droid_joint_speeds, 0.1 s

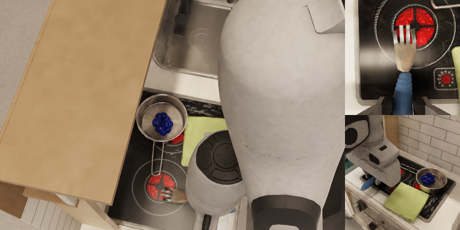R joints 14 31 8 -161 16 193 52, 302 102 28, 0 1 -100, -2 -100 -1, 22. Camera 332 261 808, 8 -37 -92, -98 -21 0

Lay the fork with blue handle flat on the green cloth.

[0.01, -0.03, -0.01, -0.01, -0.01, -0.01, 0.01, 0.76]
